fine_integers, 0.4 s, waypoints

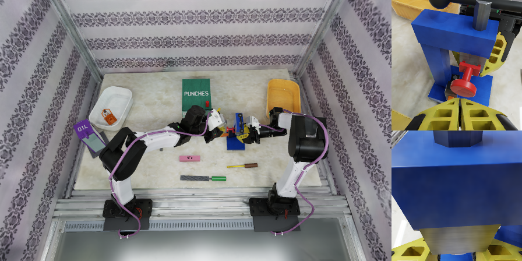R 306 -182 83, 8 94 -34, 100 -8 0, 27. L 305 -101 128, 24 -84 -48, -96 -28 1, 0. Camera -162 3 957, 49 1 -87, -1 -100 -2
30583,-18155,8288,-15293,-14130,-10742,2694,30484,-10121,12805,18231,-13622,10667,0

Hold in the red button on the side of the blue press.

30778,-18247,7909,-15401,-14154,-10641,2678,30499,-10120,12823,18235,-13615,10662,0
